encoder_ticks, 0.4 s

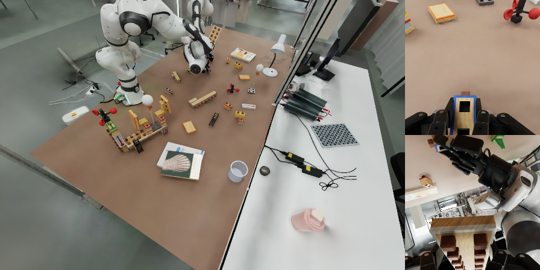R joints -24 29 63 -131 92 130 47, 344 -5 244, -24 96 -14, -94 -20 28, 64. L joints -77 25 11 -134 88 143 -148, 326 93 36, 73 -1 -69, 1 -100 2, 32. Camera 865 -1173 860, -23 55 -80, 89 46 6
1775,2377,2767,553,3098,3522,2586,64,1169,2330,2168,526,3045,3673,369,32

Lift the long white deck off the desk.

1775,2377,2767,554,3098,3522,2586,23,1171,2331,2167,527,3038,3676,370,48
